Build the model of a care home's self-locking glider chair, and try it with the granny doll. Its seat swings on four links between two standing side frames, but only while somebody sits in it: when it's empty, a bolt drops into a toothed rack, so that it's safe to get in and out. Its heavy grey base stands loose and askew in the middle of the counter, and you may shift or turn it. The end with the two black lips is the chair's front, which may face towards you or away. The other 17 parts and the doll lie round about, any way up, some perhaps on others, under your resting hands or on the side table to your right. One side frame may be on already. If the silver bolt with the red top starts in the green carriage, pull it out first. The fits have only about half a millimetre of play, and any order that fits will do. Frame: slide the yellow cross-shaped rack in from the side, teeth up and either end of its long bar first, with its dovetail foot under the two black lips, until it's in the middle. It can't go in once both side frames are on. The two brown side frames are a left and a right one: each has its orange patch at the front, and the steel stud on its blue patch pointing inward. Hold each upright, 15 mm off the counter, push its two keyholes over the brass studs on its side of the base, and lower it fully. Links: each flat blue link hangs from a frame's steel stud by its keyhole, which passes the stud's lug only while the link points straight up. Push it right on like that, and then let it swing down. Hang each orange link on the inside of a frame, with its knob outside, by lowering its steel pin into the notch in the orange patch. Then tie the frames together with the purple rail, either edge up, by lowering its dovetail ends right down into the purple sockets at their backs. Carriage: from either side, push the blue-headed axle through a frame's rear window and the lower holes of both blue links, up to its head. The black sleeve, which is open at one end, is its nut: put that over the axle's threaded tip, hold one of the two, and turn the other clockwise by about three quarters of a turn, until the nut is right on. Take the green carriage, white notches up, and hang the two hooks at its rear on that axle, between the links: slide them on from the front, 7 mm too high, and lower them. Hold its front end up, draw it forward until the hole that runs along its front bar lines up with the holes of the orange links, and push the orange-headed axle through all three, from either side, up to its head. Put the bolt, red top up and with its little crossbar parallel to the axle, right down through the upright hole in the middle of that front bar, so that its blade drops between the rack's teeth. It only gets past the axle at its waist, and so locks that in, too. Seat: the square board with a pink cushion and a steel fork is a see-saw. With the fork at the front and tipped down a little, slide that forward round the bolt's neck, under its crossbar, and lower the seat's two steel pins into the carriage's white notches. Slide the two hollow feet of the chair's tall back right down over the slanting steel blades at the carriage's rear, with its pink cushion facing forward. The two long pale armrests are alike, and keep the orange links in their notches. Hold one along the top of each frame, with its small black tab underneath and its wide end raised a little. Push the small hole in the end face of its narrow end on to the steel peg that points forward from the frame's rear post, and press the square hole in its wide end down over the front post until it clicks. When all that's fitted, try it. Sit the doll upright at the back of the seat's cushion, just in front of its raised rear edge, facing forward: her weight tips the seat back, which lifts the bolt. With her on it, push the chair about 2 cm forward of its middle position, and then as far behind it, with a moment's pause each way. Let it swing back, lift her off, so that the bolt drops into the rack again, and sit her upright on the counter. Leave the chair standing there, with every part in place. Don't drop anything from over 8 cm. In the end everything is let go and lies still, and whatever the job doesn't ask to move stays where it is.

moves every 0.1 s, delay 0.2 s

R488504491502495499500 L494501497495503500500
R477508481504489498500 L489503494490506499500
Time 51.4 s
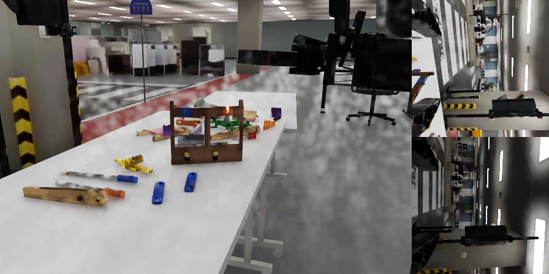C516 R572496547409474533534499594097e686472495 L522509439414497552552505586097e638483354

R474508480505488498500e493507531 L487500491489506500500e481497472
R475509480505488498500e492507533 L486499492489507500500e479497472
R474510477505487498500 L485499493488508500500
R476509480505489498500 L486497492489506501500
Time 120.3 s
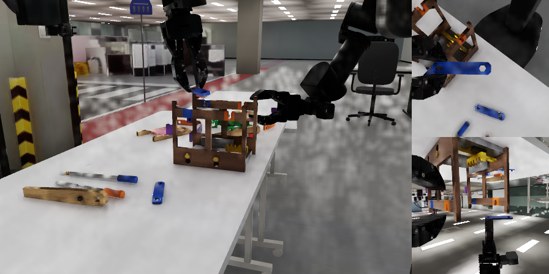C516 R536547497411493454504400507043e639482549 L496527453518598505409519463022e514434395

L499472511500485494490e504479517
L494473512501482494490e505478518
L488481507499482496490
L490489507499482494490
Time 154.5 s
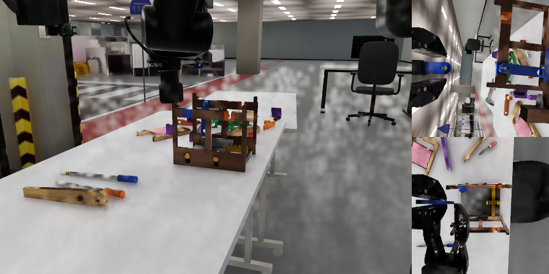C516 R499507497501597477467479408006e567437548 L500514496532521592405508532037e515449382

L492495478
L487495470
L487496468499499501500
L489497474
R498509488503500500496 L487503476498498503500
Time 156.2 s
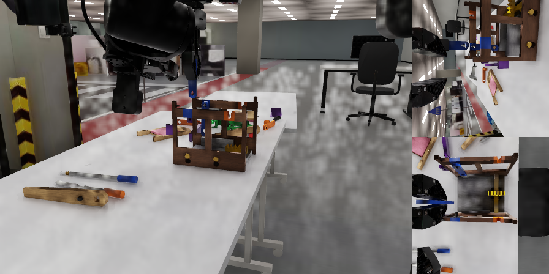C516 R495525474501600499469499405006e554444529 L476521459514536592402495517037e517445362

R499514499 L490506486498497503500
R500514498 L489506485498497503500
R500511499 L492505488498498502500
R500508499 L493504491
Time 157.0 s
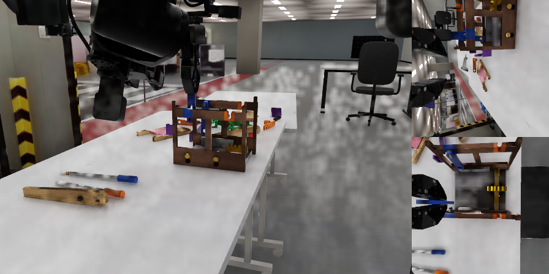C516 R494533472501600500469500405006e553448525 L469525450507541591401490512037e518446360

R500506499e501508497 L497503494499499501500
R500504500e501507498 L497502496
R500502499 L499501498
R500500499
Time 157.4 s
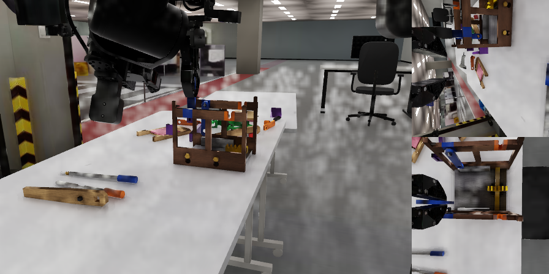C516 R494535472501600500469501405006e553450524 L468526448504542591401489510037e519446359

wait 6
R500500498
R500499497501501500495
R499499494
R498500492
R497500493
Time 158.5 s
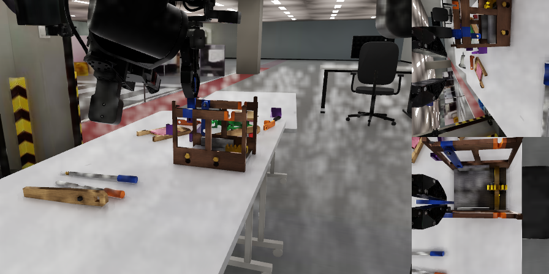C516 R494535471501600501468501405006e553451523 L467526448504542590401489510037e519446359

R498500494
R498500492
R500500500
R500500500500500500495
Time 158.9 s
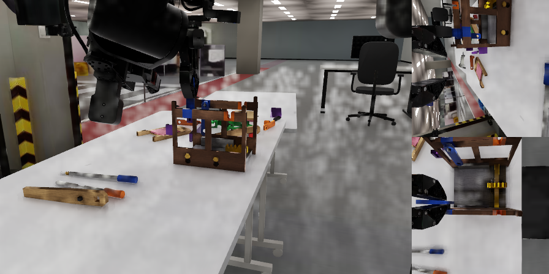C516 R493535469502600502468502405006e552451521 L467526448504542590401489510037e519446359

hold
hold
hold
hold
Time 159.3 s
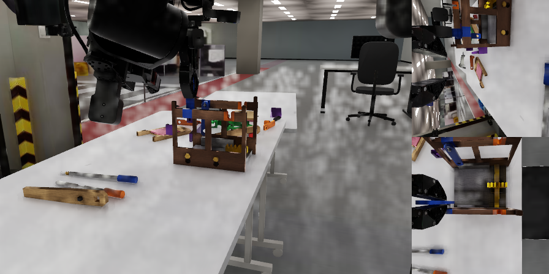C516 R493535469502600502468503405006e552451521 L467526448504542590401489510037e519446359

R501500500499500500495
R501500501498500501495
R500500498
R499500494
R498500492
R500500500
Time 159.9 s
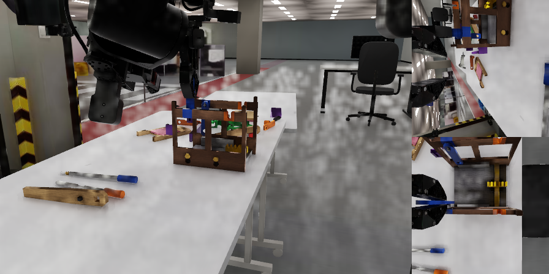C516 R493535469501600501468501405006e552451522 L467526448504542590401489510037e519446359

R500500500500500500495
R500499499
R500499499
hold
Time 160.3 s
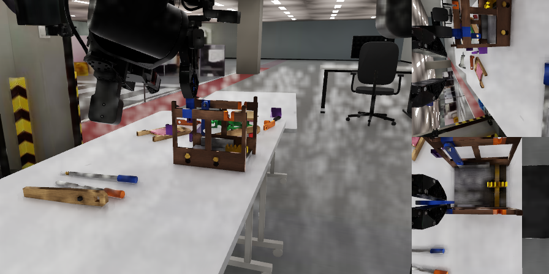C516 R493535469501600502468502405006e552451521 L467526448504542590401489510037e519446359

hold
hold
hold
hold
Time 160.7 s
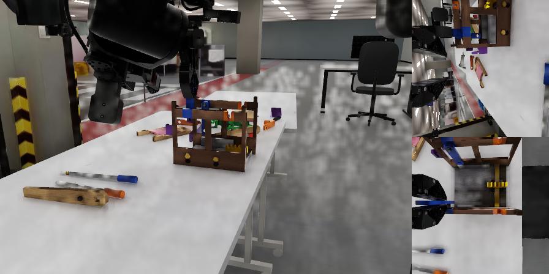C516 R493535469501600502468502405006e552451521 L467526448504542590401489510037e519446359

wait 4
R501499500
R501499500499500500495
R500499497
R499499495
R498500494
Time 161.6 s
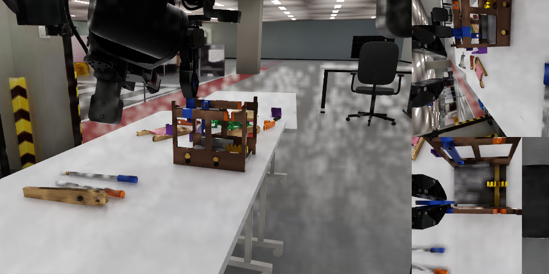C516 R493535468501600501468501405006e552451521 L467526448504542590401489510037e519446359

R498500497
hold
hold
hold
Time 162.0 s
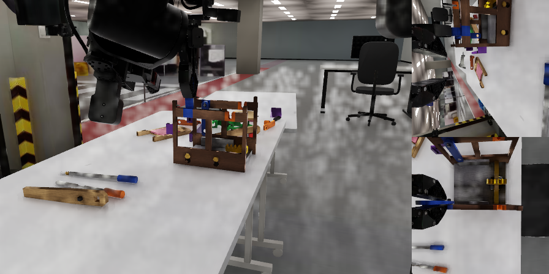C516 R493535466501600501468501405006e551451520 L467526448504542590401489510037e519446359

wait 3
R502501500502500506495
R504501499504500513495
R506501498505499515495
R507502498505499515495
R507502498504500515495
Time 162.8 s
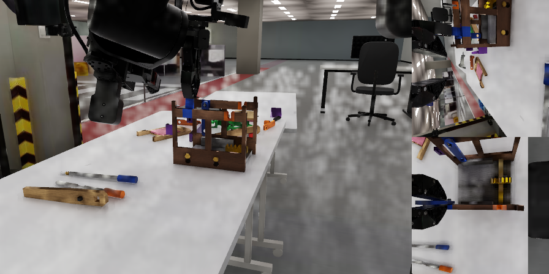C516 R494535466489599505468501405006e553451525 L467526448504542590401489510037e519446359

R508502498504500515495
R508503498505499514495
R507504498505499514495
R507504498505500514495e509519502
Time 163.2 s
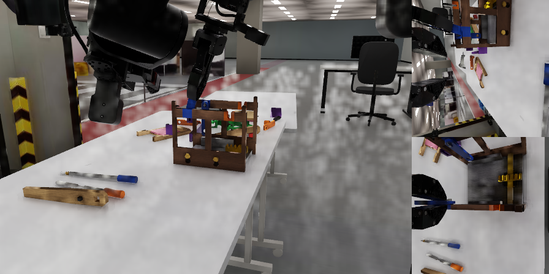C516 R495536466467594512468501405006e557454531 L467526448504542590401489510037e519446359

R507504498505500514495e509521500
R507505498504500514495
R507506499504500514495
R506504499503500508495
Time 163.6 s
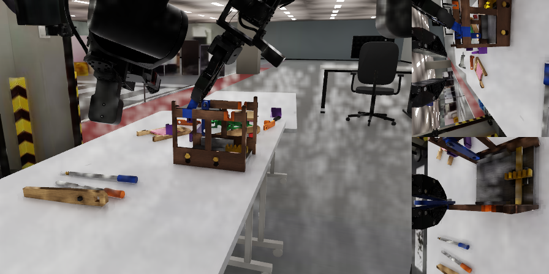C516 R497536465448583519468501405006e560461531 L467526448504542590401489510037e519446359

R503503499
R502502500
R501501500
R502501500
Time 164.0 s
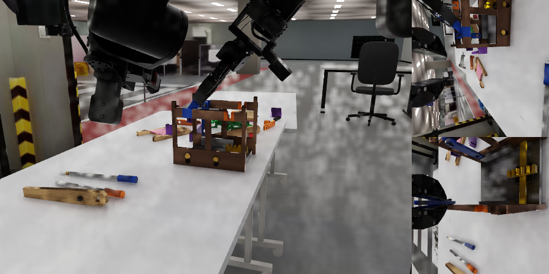C516 R498537465440577521468501405006e561464530 L467526448504542590401489510037e519446359

R502501500
R501501500
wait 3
R501501500500500500521
R501501500500500500521
R500500501500500500517
R498499502500500500507
R498499501
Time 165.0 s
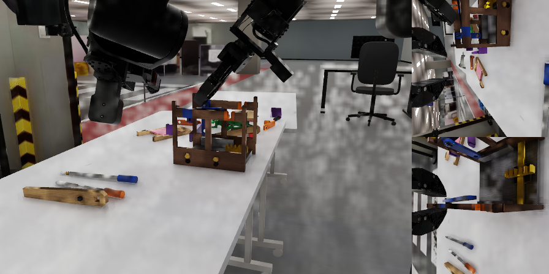C516 R499538464440577521468501405022e561464530 L467526448504542590401489510037e519446359

R499499502
R499499501
R499499501
R506489498
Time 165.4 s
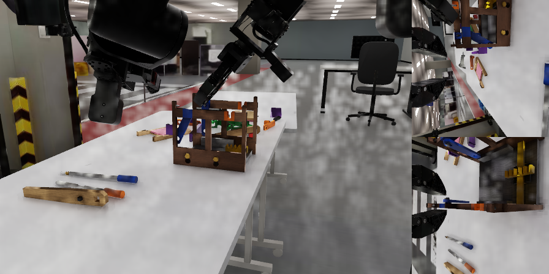C516 R499538464440577521468501405025e561464530 L467526448504542590401489510037e519446359

R514480495
R521476499497503500500
R525476506495506499500
R523486519493510498500
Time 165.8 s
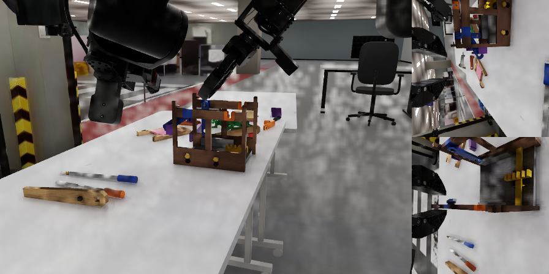C516 R503533464441577521467501405025e561463531 L467526448504542590401489510037e519446359

R520496527492513497500
R514502521495510497500
R513501520494510497505
R516501527492513497505e518496521
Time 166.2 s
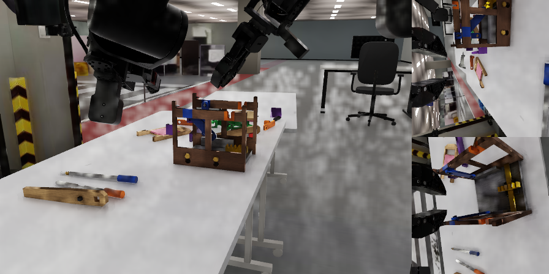C516 R511528472446581523454494411025e567463539 L467526448504542590401489510037e519446359

R513502522494510497500e513494516
R514501520494509497500
R516500527492512497500
R512501521494509497500
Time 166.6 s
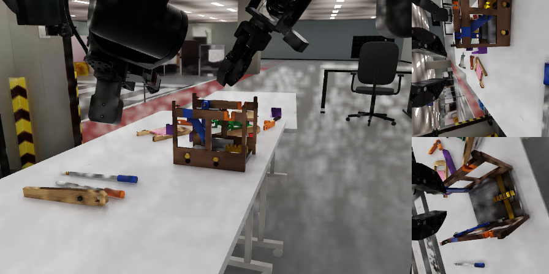C516 R516528481453585523440488420030e573463546 L467526448504542590401489510037e519446359

R513501520494509497500
R516500526492513497500
R513501521494510498500
R512501520494510498500
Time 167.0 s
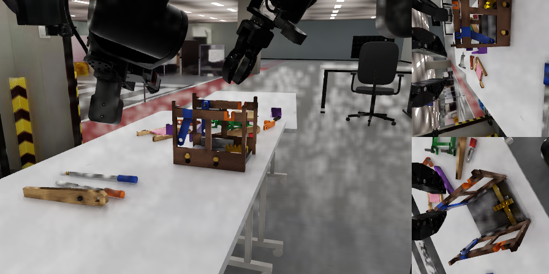C516 R522528491460589521428484432030e581461553 L467526448504542590401489510037e519446359

R516501526492513496500e524489517
R512500522495510497500e518489513
R511498522495509498500
R516501526492512497500
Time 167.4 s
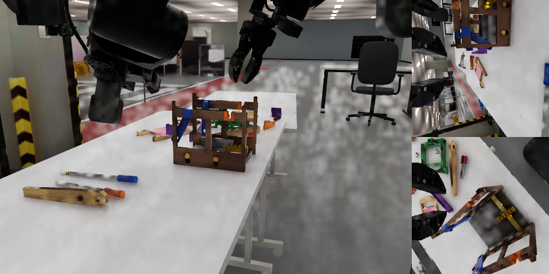C516 R527529501467592519418481446030e591459559 L467526448504542590401489510037e519446359

R511500522495510498500
R512501521495510498500
R516502526492513497500
R512501523494510498500
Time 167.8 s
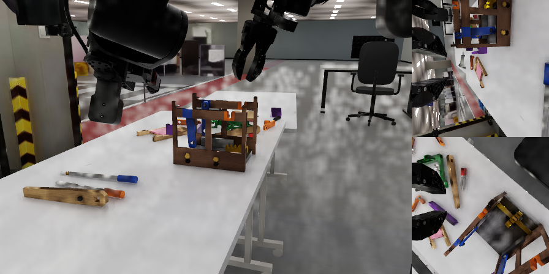C516 R532529511473595515410481460030e601455564 L467526448504542590401489510037e519446359

R510503522495510498500
R515507526493512497500
R511505523495510498500
R511508523495510498500
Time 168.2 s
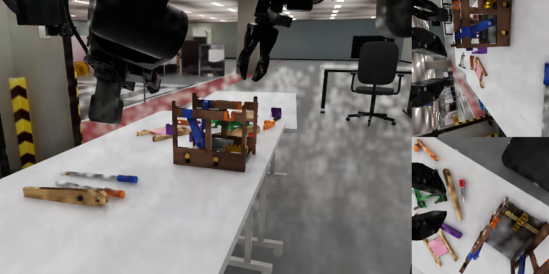C516 R537530520479597509404481477030e611451567 L467526448504542590401489510037e519446359

R514513525493512497500
R512511526495511497500
R511513524495510497500
R513518525494511497500
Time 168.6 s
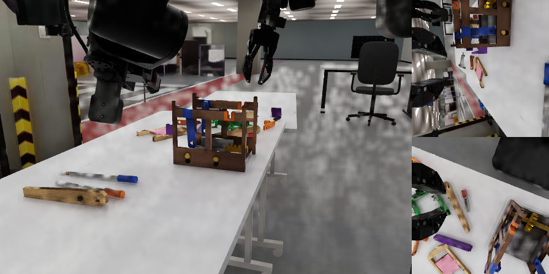C516 R542534529483598503402483494030e621446569 L467526448504542590401489510037e519446359

R513518526495511497500
R513519525495510497500
R513522526494511497500
R514522526495511497500
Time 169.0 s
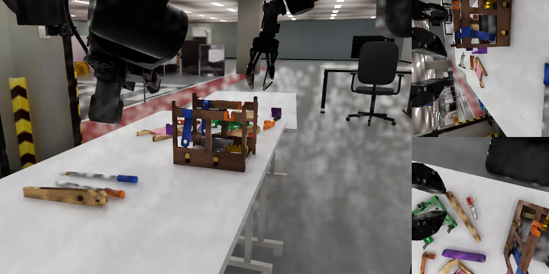C516 R547540538487599497401487510030e627443569 L467526448504542590401489510037e519446359

R515522526495511497500
R516523526494511496500
R515522526495511496500
R515523526494511497500
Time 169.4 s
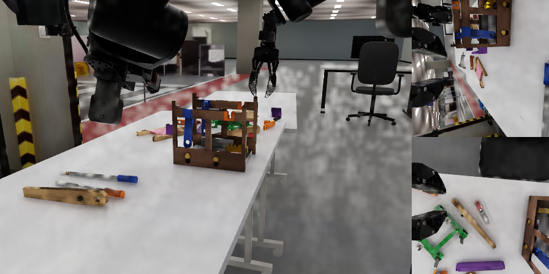C516 R552548548489599490404492526030e630441569 L467526448504542590401489510037e519446359

R516523525494511497500
R516522526495511496500
R511514515497506497500
R509512512498505498500
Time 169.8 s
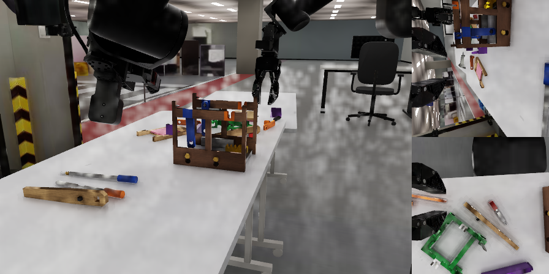C516 R557557558491598482409499541030e631442569 L467526448504542590401489510037e519446359

R508512510497505498500
R509512512497505498500
R507510509498504498500
R507509507498504498500
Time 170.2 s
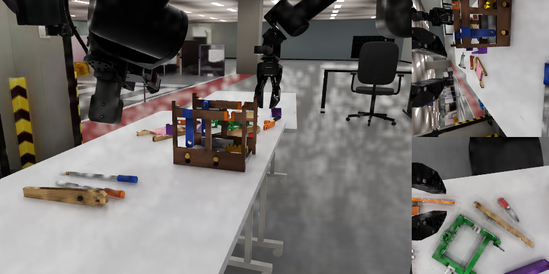C516 R559561563491597479412503548030e630443569 L467526448504542590401489510037e519446359

R506507504498503499500
R506507505499502499500
R505507505499502499500
R505507505498503499500
